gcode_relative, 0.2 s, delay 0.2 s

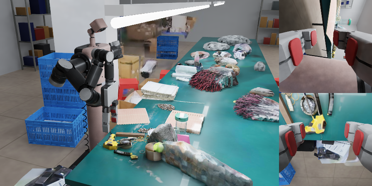R 333 -420 165, -2 1 -100, 2 -100 -1, 106. L 73 164 5, 84 -51 -21, 18 -12 98, 47. Camera 952 -1615 859, -32 88 -34, 94 34 0

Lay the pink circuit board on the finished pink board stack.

T1 G91 G1 X0.0 Y0.0 Z0.0 A0.0 B0.0 C0.0 S106.0
T2 G91 G1 X8.8 Y-3.0 Z0.1 A0.1 B-0.1 C0.5 S47.3
